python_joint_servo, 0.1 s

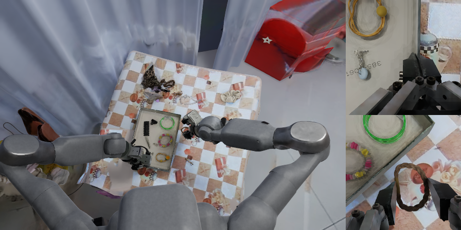R joints 31 40 -93 109 106 -31 25, 459 -124 117, 30 24 -92, 62 -79 0, 42. L joints -34 -51 106 -109 -43 15 27, 310 77 76, -13 -38 -92, -96 29 2, 3. Camera 27 -32 1415, 37 -2 -93, -8 -100 -1
right.servo_j([0.539, 0.691, -1.619, 1.910, 1.847, -0.548, 0.444])
right.gripper.move(0.042)
left.servo_j([-0.592, -0.884, 1.848, -1.894, -0.759, 0.264, 0.466])
left.gripper.move(0.003)

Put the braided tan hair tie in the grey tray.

right.servo_j([0.536, 0.714, -1.615, 1.909, 1.855, -0.536, 0.458])
right.gripper.move(0.000)
left.gripper.move(0.000)
